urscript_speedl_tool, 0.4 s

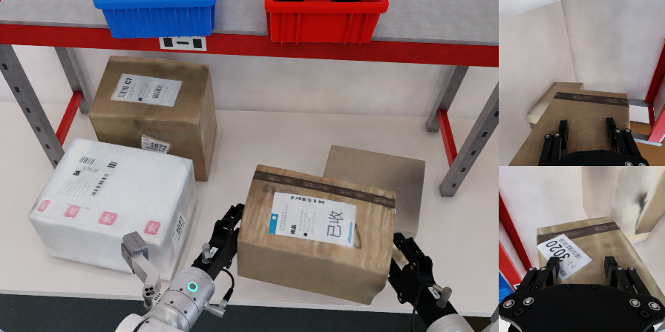R 230 669 343, -27 26 93, -5 96 -28, 50. L -17 673 400, 42 29 86, 7 -96 28, 49. Camera 868, 0 79 61, 100 0 0

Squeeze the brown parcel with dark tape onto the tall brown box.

speedl(in_tool([-0.080, -0.104, 0.101, 0.01, -0.03, -0.01]), a=5) # right
rq_move(79) # right
speedl(in_tool([0.124, 0.101, 0.008, 0.00, 0.01, -0.02]), a=5) # left
rq_move(79) # left
